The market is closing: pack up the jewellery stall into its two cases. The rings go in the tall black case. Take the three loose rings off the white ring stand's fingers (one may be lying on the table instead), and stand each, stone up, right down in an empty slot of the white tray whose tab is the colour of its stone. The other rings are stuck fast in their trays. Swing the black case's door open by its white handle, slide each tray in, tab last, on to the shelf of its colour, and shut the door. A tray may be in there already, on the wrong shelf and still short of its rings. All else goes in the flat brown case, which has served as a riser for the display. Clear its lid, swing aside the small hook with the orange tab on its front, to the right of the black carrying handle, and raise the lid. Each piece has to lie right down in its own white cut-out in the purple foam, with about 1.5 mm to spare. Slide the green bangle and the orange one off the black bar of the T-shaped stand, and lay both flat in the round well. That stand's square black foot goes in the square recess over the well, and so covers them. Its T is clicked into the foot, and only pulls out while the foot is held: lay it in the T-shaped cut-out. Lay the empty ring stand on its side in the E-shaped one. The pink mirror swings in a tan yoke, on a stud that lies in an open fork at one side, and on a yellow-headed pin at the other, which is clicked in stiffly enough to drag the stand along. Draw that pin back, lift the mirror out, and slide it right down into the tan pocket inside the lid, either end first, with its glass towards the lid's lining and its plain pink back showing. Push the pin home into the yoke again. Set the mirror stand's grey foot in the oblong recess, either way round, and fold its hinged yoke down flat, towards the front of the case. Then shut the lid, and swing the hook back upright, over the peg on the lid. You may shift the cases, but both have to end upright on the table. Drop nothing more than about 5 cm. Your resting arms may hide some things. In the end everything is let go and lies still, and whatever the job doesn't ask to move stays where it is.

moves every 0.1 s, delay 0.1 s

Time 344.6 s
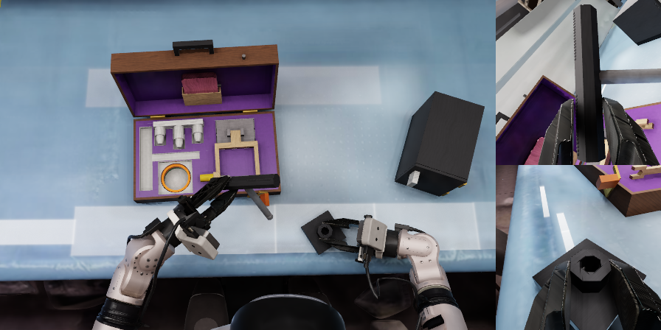C575 R540731285407530523524499597028e580696235 L497697302575498566547572449022e448700228

L473506507484485496490
L473507507484485496490
L473508507484484496490
L473509507484484496490
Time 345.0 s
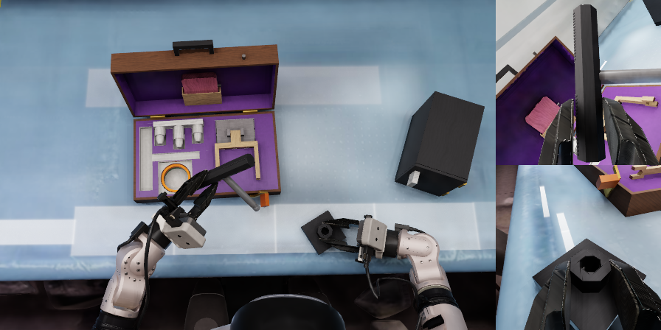C575 R540731285407530523524499597028e580696235 L488699305561508579561558447022e447699224

L474510507484484496490
L474511506484484496490
L475513506483484496490
L475513505483484496490e495496504
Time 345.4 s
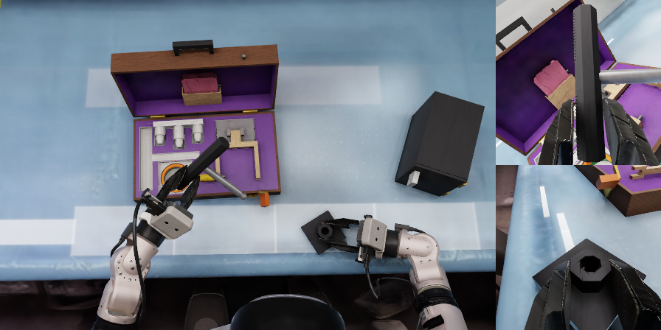C575 R540731285407530523524499597028e580696235 L479701308546519586575543450022e447699223

L476513506483484496490e495497508
L476514505483484497490
L476515506484484496490
L476517505483483497490
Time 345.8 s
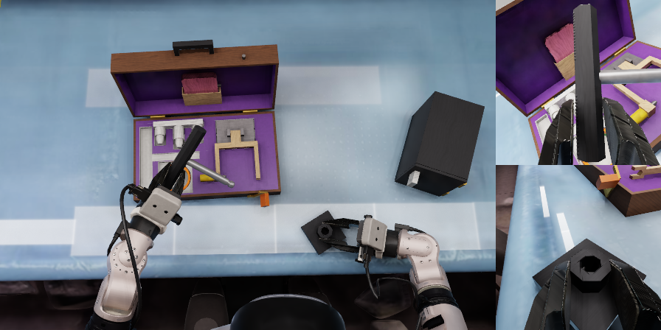C575 R540731285407530523524499597028e580696235 L472705311532534588586529458022e446699226

L478517504484484497490
L479517503485486497490
L479517503485486497490
L478517504485486497490
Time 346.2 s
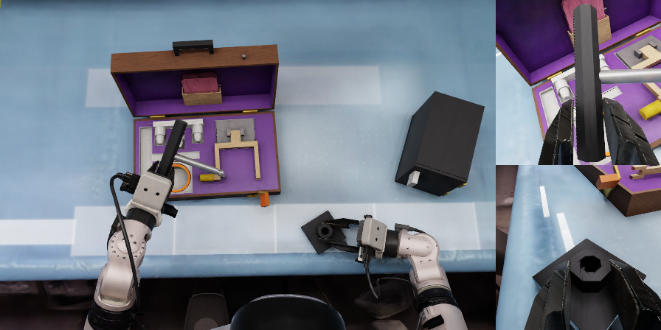C575 R540731285407530523524499597028e580696235 L466709313520547586594517469022e448700233

L478519504484484497490
L477521503483483497490
L478523503483484496490
L479522502484485497490
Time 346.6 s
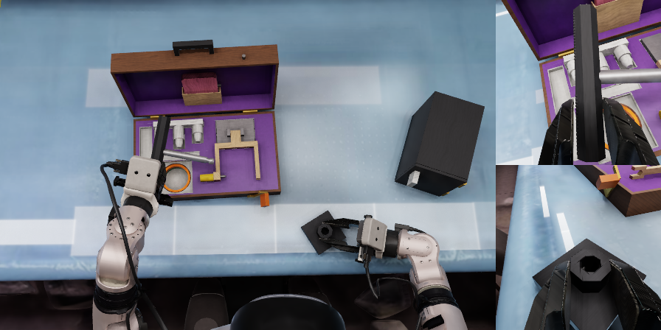C575 R540731285407530523524499597028e580696235 L461714316509561579598507483022e451702242

L482519500487488498490
L486515500489490499490
L487513500491492500490
L490511501493493500490e499496507
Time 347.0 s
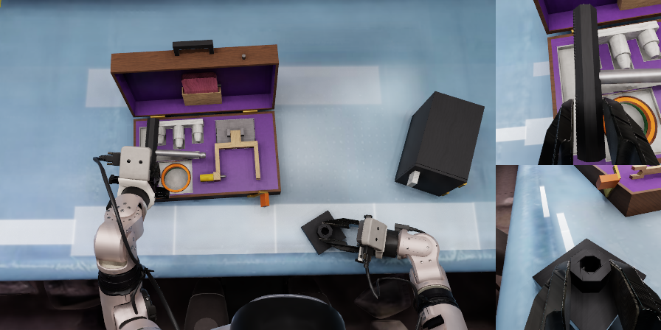C575 R540731285407530523524499597028e580696235 L458719317504571570600500495022e455701249

L489509500494493501490e496496504
L494508501495495500490
L494506503496495500490
L492507503496495500490
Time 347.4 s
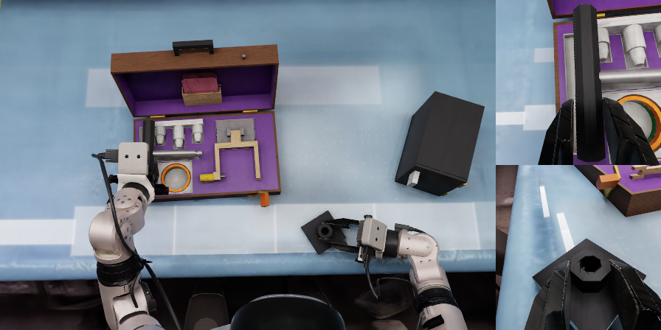C575 R540731285407530523524499597028e580696235 L456722317499576565600499502022e455700251

L495506501497496500490
L494504500498497501490
L495501500
L495499500
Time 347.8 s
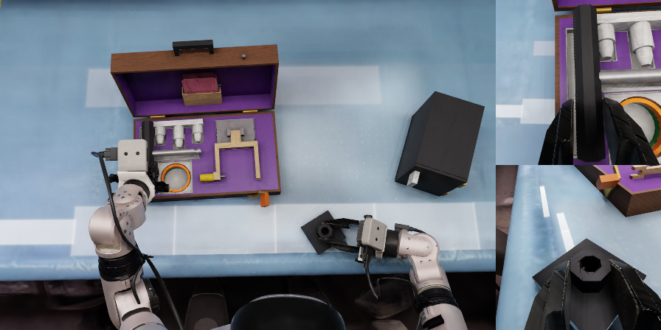C575 R540731285407530523524499597028e580696235 L455724317499578562600497505022e456700252

L494499500
L495499500
L496499501
L497499501
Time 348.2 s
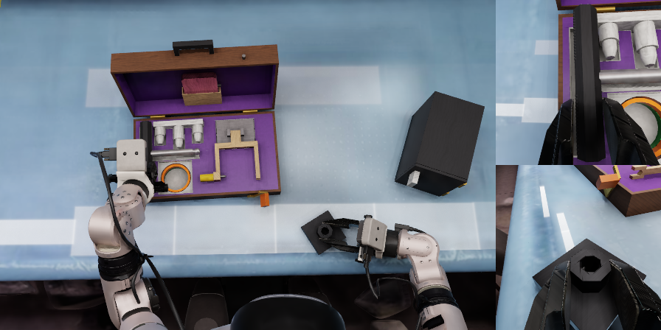C575 R540731285407530523524499597028e580696235 L455724317498579562600498506022e456700252

L498499501
hold
hold
hold
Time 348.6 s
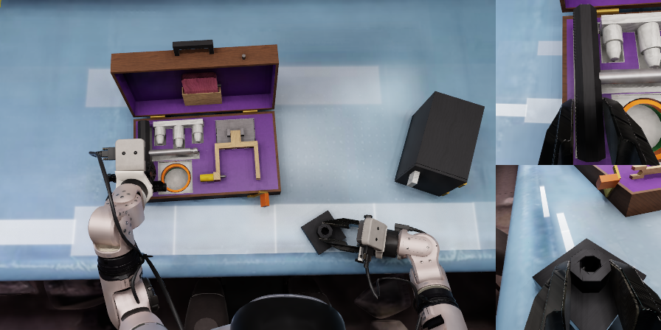C575 R540731285407530523524499597028e580696235 L454724318496578562600500506022e455700252

hold
L499500499501501498490
L499500499501501496490
L499502499501501496490
L501504499501500495490
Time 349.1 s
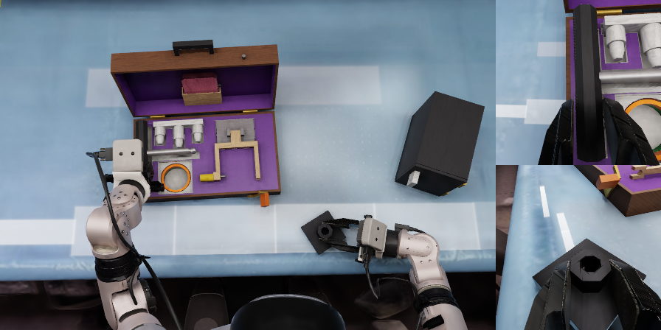C575 R540731285407530523524499597028e580696235 L453724318498578563600498506022e454700252

L500506499
L501506500e492498493
L501504500e493498495
L502503500
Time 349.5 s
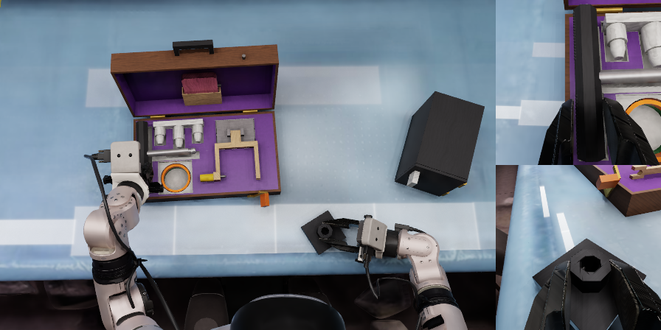C575 R540731285407530523524499597028e580696235 L452725318499577564600496506022e453700250

L504502498
L502502496
L502502496
L502501496
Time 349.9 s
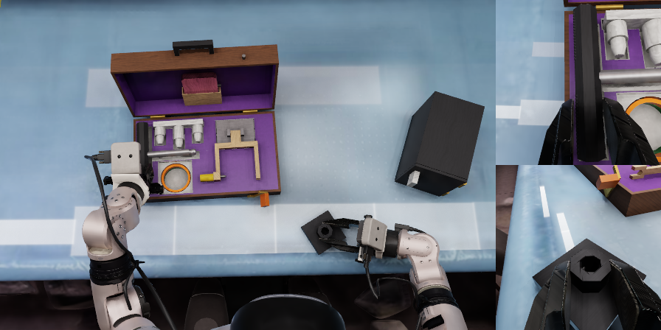C575 R540731285407530523524499597028e580696235 L453726317500577564600495506022e452699249

L502501496
L502501496e494498494
L502500497e493497495
L503500498
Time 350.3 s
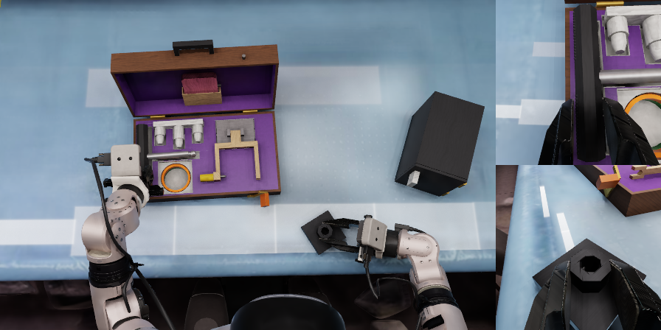C575 R540731285407530523524499597028e580696235 L453726316499577564600496506022e452700248

L504502499499501498490
L501503499497500499490
L500504499496500499490
L500503500496500499490e495494504
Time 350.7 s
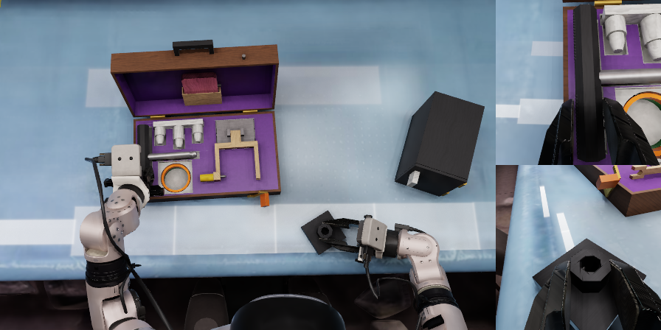C575 R540731285407530523524499597028e580696235 L453726316500578563600495506022e450698248

L501503500496501499490e493493503
L502503500496501499490
L502502500
L502502499
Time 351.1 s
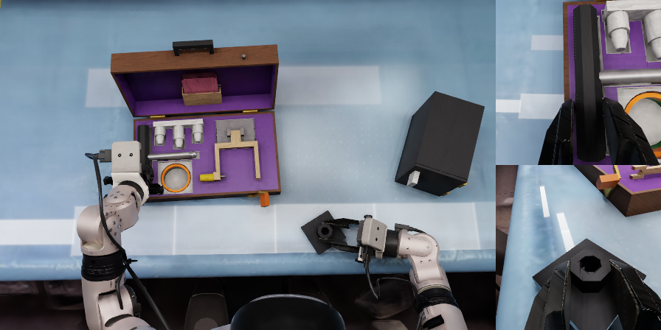C575 R540731285407530523524499597028e580696235 L453727316501580559600495505022e449697250

L501501499
hold
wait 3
L500500500500500500515
L500500500500500500515
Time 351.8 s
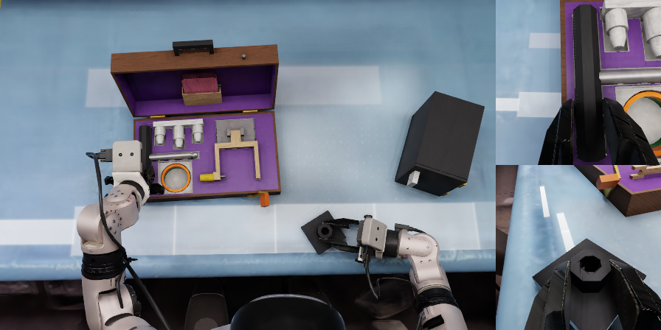C575 R540731285407530523524499597028e580696235 L453727316501581558600495505022e449697250

L500500500500499500513
hold
hold
hold
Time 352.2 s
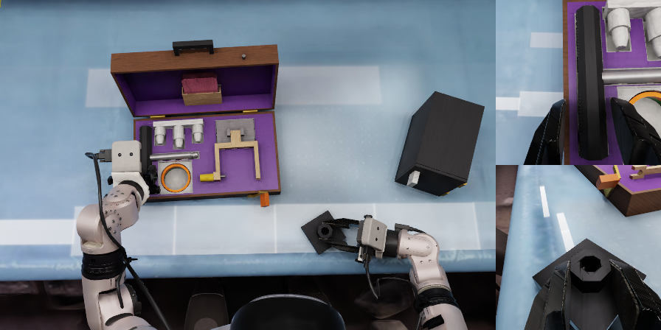C575 R540731285407530523524499597028e580696235 L453727316501581558600495506036e449697250

hold
hold
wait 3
R500500500500500500523
R500500500500500500523
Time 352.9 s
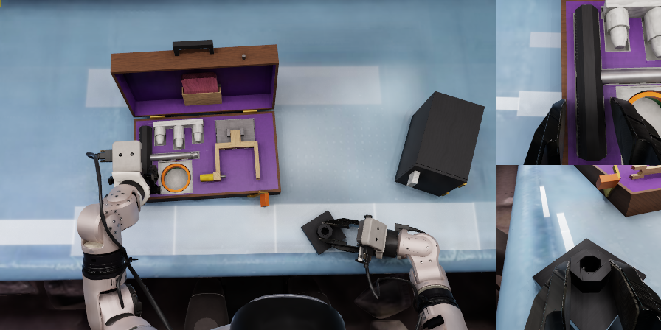C575 R540731285407530523524500597029e580696235 L453727316501581558600495506036e449697250

R500499500500500500520
R500498501
R500498501
hold
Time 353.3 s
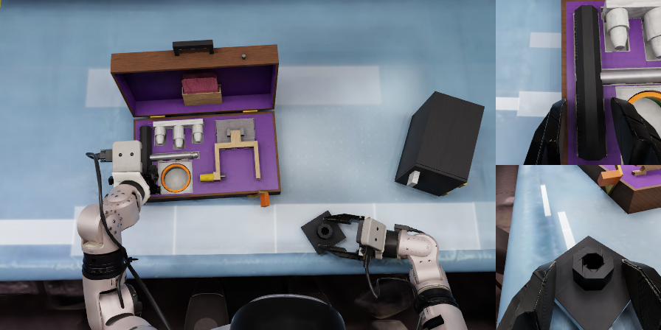C575 R540731285408531523524500597049e581696235 L453727316501581558600495506036e449697250

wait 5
R512492498 L500487493
R524485495 L500475486
R532481495500502500500 L509472477502504500500
R531482497500505501500 L517476471502508500500e493502486
R522487498500505501500 L517485477502508499500
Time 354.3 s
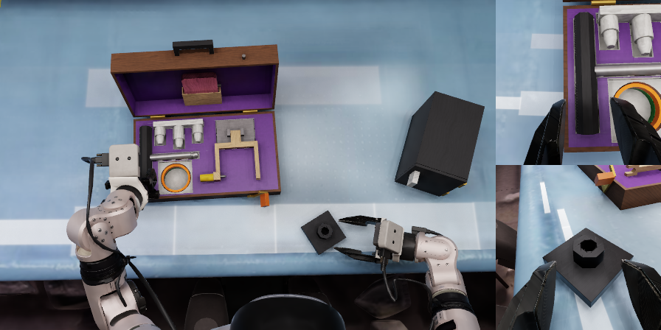C575 R548728283408533523525500597049e584692233 L454720311501580559600495505036e451698250

R518490500501506501500 L526493481503510498500
R517492502500507500500 L533502481503511498500
R520493502500509499500 L537505478504513499500e498506476
R514495502500507500500 L526503485503510499500e492500481
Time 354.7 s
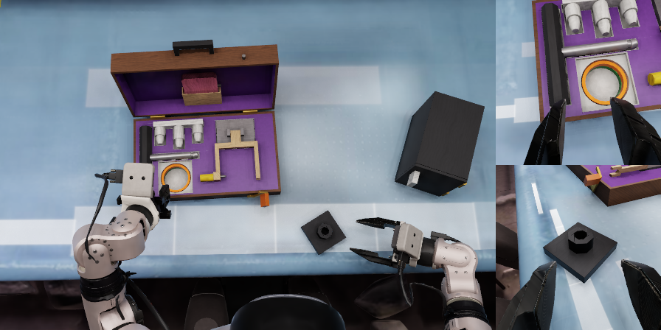C575 R555725282410533529531500595049e586689230 L463718304509578562600493493036e450700244

R515496502500507500500e506491497 L526503487503510500500
R517495503499508500500e506489498 L531504486503511499500
R521496501498509499500 L538507481503513499500
R514498501499507500500 L525506486502509500500e498501487
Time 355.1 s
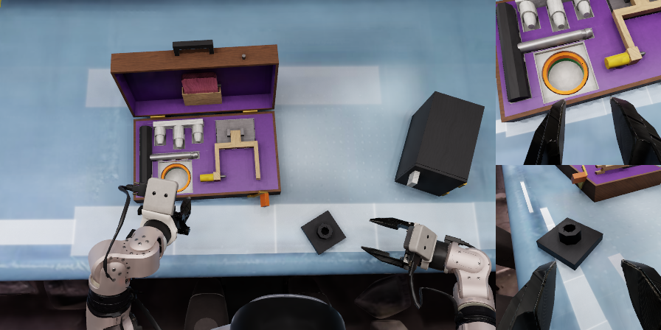C575 R560723283413534536538500592049e588686229 L474718299519575564598492480036e449701239

R515497502499507500500 L525506487502510500505e494497487
R519496502499508500500 L529507486503511500505
R523495501499510499500 L540508483504513498500
R524495502499511499500 L540508483504514499500
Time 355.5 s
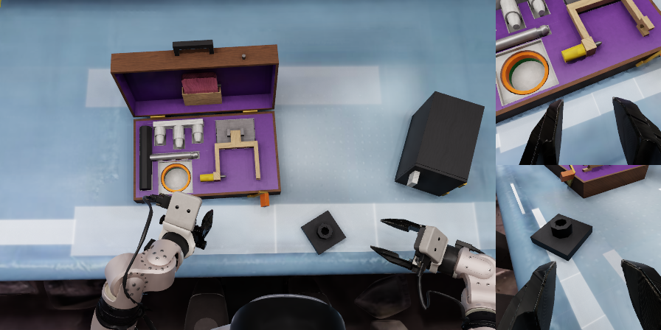C575 R565722283416535542545501589049e589684227 L484720294528572564594492466040e450702235

R524494502499511499500 L540508484504515500500e499500495
R524494503499511499500 L539508485503514500500e497498498
R526495502499511498500 L541509485503515499508
R526495502499511498500 L544508486503515498508
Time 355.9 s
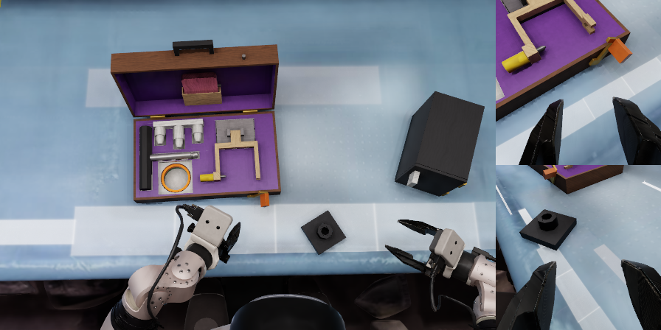C575 R572721283422537550554502584049e590682225 L497721289539568562587495451042e451703234

R525495502499511499500 L540508487504514498500
R525494502498511499500 L541508487504514499500
R526494502498511499500 L541509488504515499500
R525495502498510498500 L540509490503515499500e508502515
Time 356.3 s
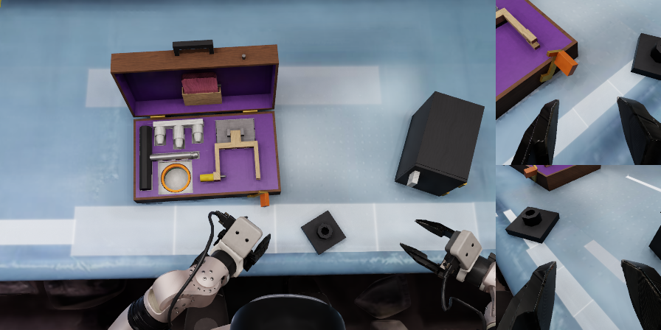C575 R579719283428539557563502578049e590680224 L511723286551564558577496436048e454704236

R525495502499511499500 L540510490503515499500
R527495501499511498500 L541511490503515499500
R526495500499511499500 L538511491503514500500
R529494501499512498500 L540510493503514499500
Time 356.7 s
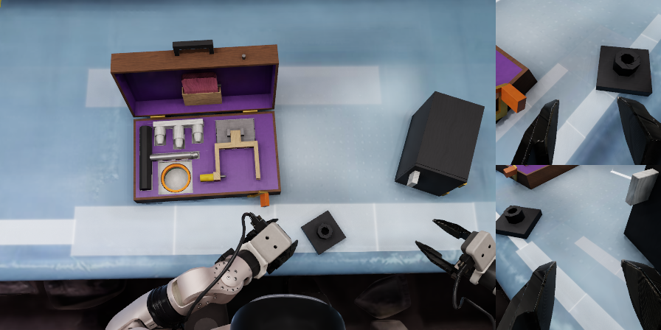C575 R586718283435541564571502571049e591678223 L524725284561560551565499424048e457705243

R530494500498513498500 L537509495503514499500
R526495500498511498500 L528508496502510500500
R525495500499511499500 L514507497501505501500
R525495501499511499500 L506504497
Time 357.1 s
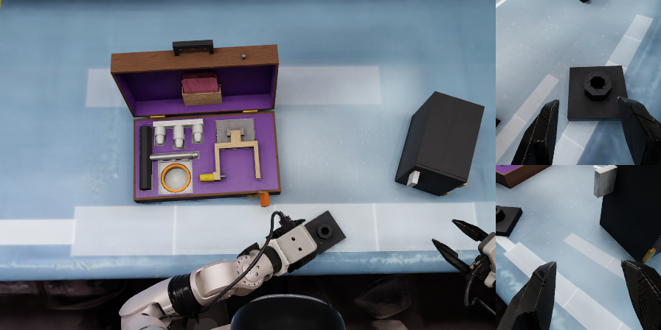C575 R593716284443543570578502563049e591676222 L535727284568558545553502415048e462705248

R525495500499510498500 L502502498
R523496499498509498500 L502501497
R520497499499508499500 L502501497
R517497499499507499500 L502501498
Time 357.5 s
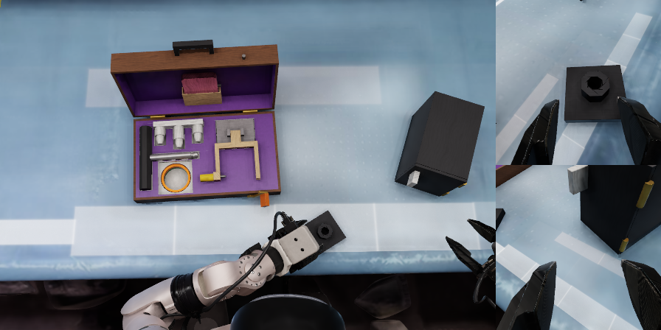C575 R600715284450545574583501556049e592675223 L536727283568558544553502415048e463705248

R515497499499506499500 L501501498
R514497499499506499500
R515497499499506499500
R515497499499506499500
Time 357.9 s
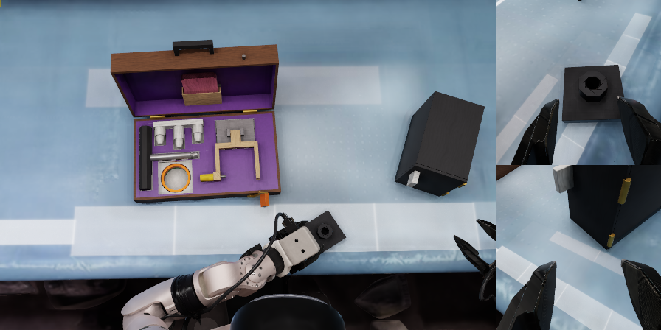C575 R603714284454545576586501551049e592675223 L536728283569558544553502415048e463705248

R512498498499505499500
R508498499500503499500
R506498499
R505499499
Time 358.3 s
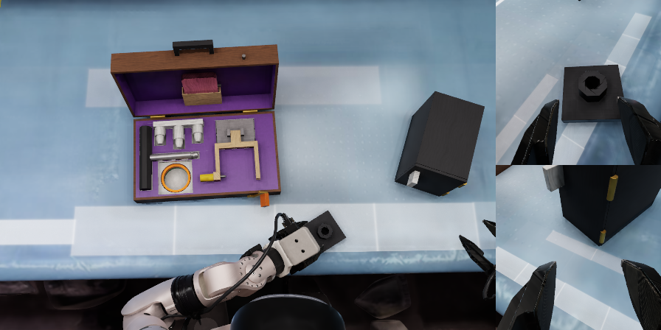C575 R605714284456546577587501549049e592675223 L536728283569558544553502415048e463705248

R505499498
R505499498
R504499499
R502499499
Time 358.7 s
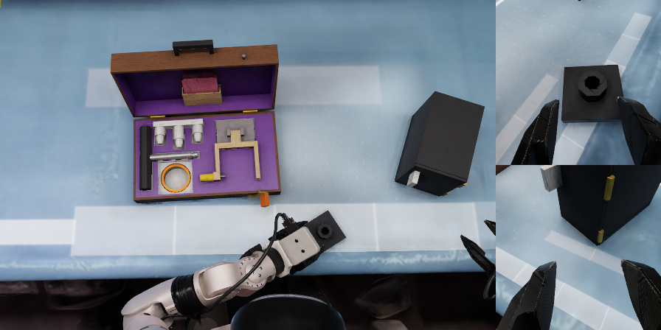C575 R606714284457546578588500548049e592674223 L536728283569558544553502415048e463705248

hold
hold
L506503502
L511506503499501499500
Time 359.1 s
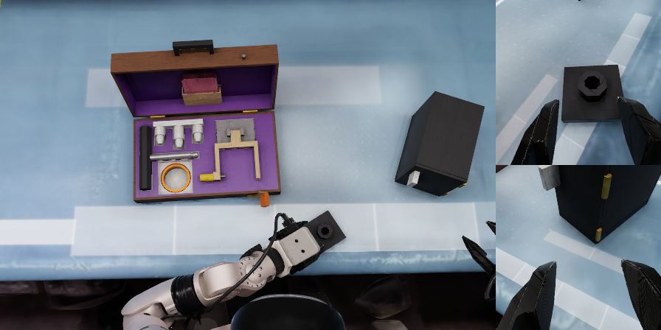C575 R606713283458546578588500547049e592674223 L536728283569558544553502415048e463705248

L512508505
L509507506
L506505504
L505504504
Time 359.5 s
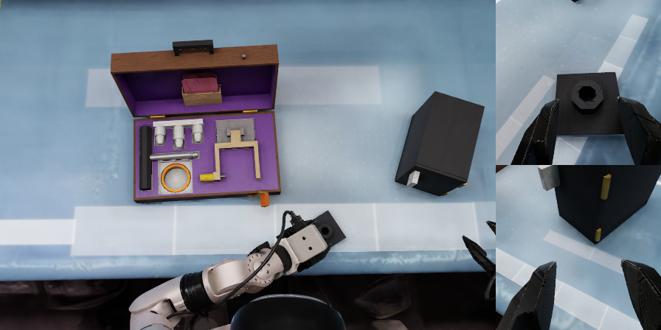C575 R606713283458546578588500547049e592674223 L540730284570558543552500415048e466706249

L505505504
L506504505
L506505505
L504504505
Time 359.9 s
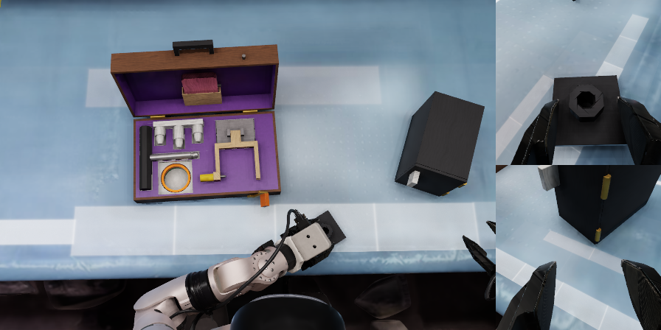C575 R606713283458546578588500547049e592674223 L542731285570558543552500415048e468706250

L502502503501500500460
L500501502501500500460
L500499502501500500466
L500500502501500500473
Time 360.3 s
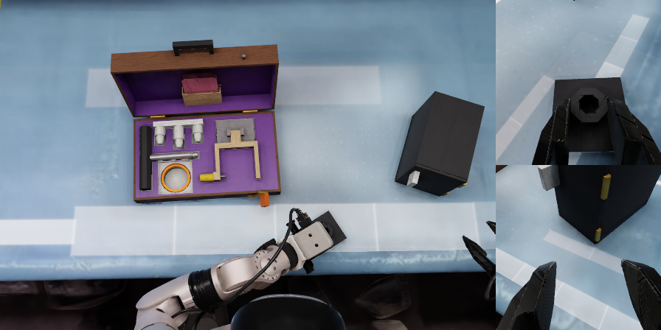C575 R606713283458546578588500547049e592674223 L543732285570558543552501415028e469706250

L500500502500500500473
L500500502500500501473
hold
hold
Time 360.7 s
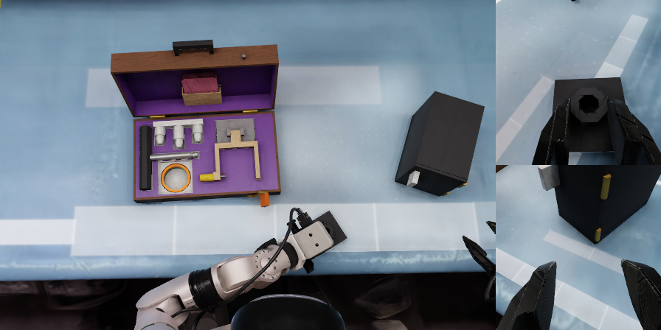C575 R606713283458546578588500547049e592674223 L543732285570558542551501414028e469706250

hold
hold
L499489501
L499478500
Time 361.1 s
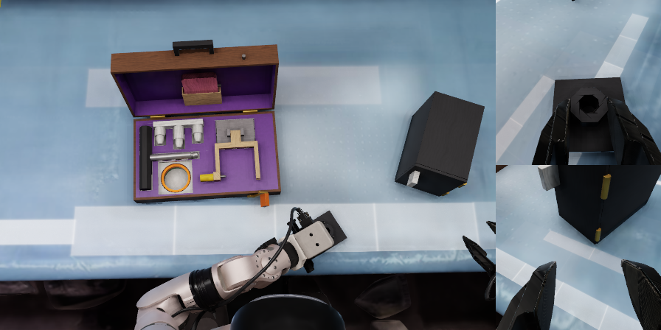C575 R606713283458546578588500547049e592674223 L543732286569558542551501414028e469706251

L486467504500494498490
L474460509500489496490
L464466514501485496490
L462473514501485497490
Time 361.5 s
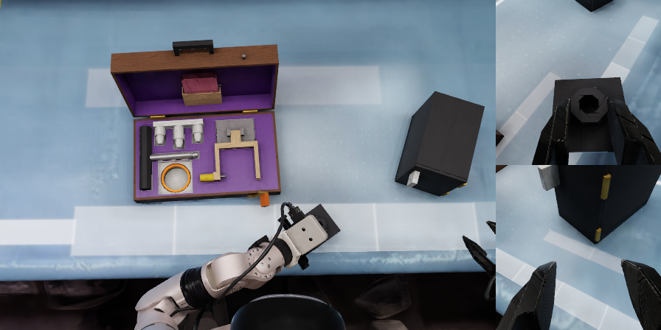C575 R606713283458546578588500547049e592674223 L537723288565558548559501419028e468706250

L464478513501486497490
L464479514501486498490
L462482514501485498490
L464485513501486498490
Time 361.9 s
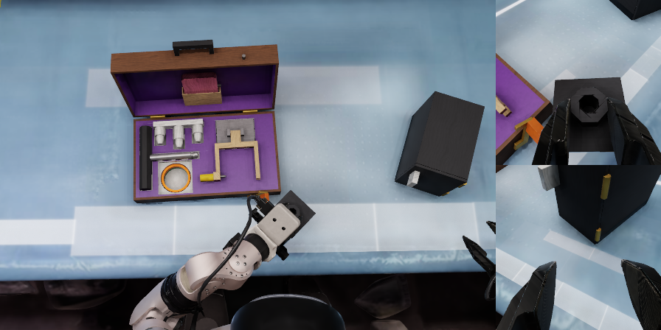C575 R606713283458546578588500547049e592674223 L524716293556557560573501431028e465706247

L465487513501485498490e485497496
L463489514502485499490e481495497
L467492511501486499490
L468492512502486498490
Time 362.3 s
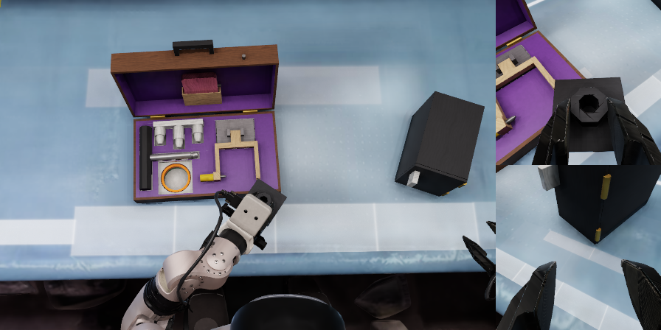C575 R606713283458546578588500547049e592674223 L511713298544556570584502446028e461706245

L465494513502485499490
L460497515503483500490
L460498516503483500490e482494490
L472499511503488500490e485494493
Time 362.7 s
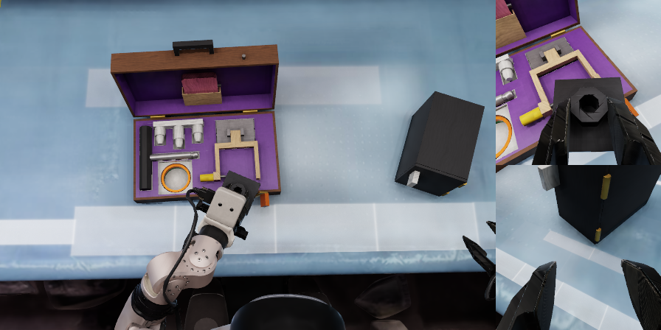C575 R606713283458546578588500547049e592674223 L497712303529555578593502464028e457705242

L471501512503487501490
L470504512503486500490
L465505514503485502490
L464506515504486502490
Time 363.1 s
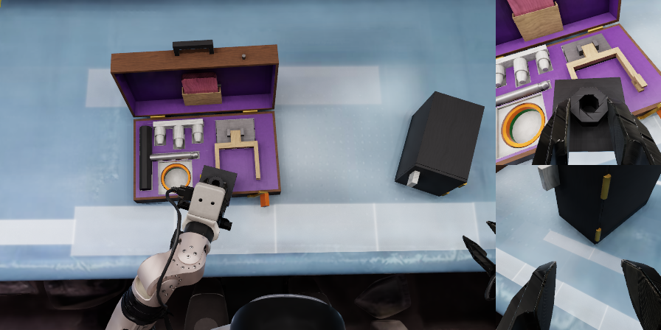C575 R606713283458546578588500547049e592674223 L488713306517554582597504477028e454704239

L466506514504487502490
L474504511504490502490
L480502509503492501490
L483502507503493501490
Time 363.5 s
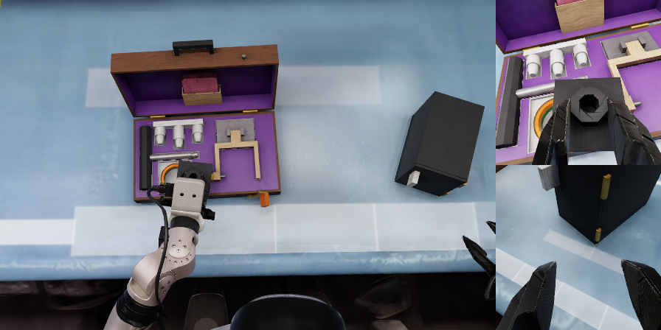C575 R606713283458546578588500547049e592674223 L479716310504552585599506491028e453704236

L482504507502493502490
L482504507503493502490
L485504506503494501490
L487504505503495501490
